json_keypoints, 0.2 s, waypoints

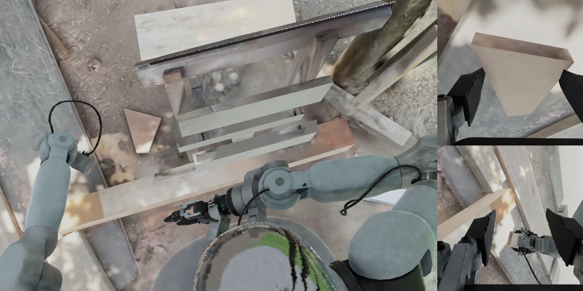R 226 104 395, 11 86 -50, 29 46 84, 49. L 572 380 121, 24 21 -95, -67 74 -1, 69. Camera 122 25 1492, 22 -8 -97, -36 -93 0
{"right": {"points": [213.0, 1.0, 455.6, 215.7, 88.3, 366.3, 235.9, 119.6, 424.2]}, "left": {"points": [544.1, 355.7, 234.9, 542.5, 413.1, 120.7, 602.2, 347.8, 121.3]}}

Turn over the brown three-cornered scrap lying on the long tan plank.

{"right": {"points": [213.1, 0.9, 455.6, 215.6, 87.8, 365.7, 236.3, 119.8, 424.6]}, "left": {"points": [549.0, 362.2, 205.7, 559.5, 408.2, 92.7, 594.1, 374.7, 92.6]}}
